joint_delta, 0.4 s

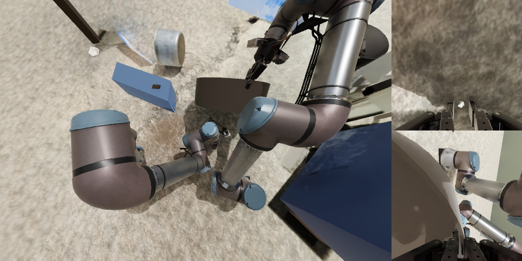R joints 77 -53 40 -16 -78 -98, 489 -222 396, -78 41 -47, -52 -2 85, 6. L joints 23 -68 126 -160 -98 32, 290 -149 9, -4 -27 -96, 98 -17 0, 26. Camera 152 -31 837, 25 5 -97, 6 -100 -4

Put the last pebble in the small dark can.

R500502503495502500494 L500498501500500499501
